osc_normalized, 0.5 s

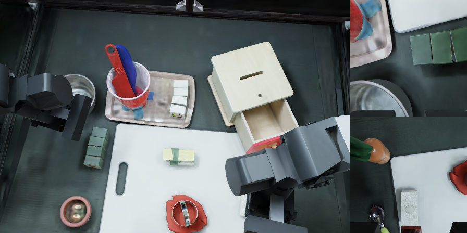R -94 -181 118, -31 5 -95, 16 99 0, 21. L 65 280 50, 14 -31 -94, -95 23 -21, 3. Camera -197 -15 796, 35 2 -94, 6 -100 0

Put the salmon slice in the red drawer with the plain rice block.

[-0.065, 0.005, -0.108, 0.002, 0.002, 0.002, 1.00, 0.001, 0.004, -0.002, 0.009, -0.002, 0.000, -0.18]
